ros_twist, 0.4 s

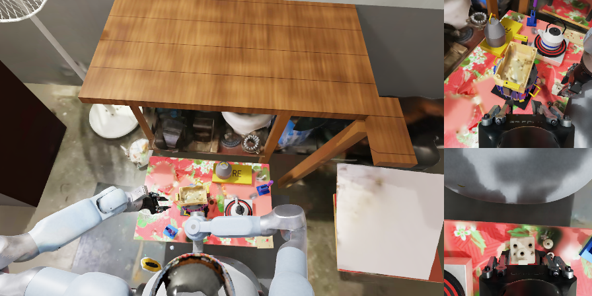R 264 50 32, 9 -1 -100, -6 100 -1, 46. L 356 202 206, 22 -49 -85, -89 -45 3, 34. Camera 75 -31 1362, 45 1 -89, 6 -100 2

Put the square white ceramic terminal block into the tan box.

right_twist: {linear: {x: 0.029, y: -0.010, z: 0.244}, angular: {x: 0.01, y: -0.02, z: 0.05}}
right_gripper: {position: 0.000}
left_twist: {linear: {x: -0.107, y: -0.071, z: -0.069}, angular: {x: 0.14, y: 0.05, z: 0.47}}
left_gripper: {position: 0.034}
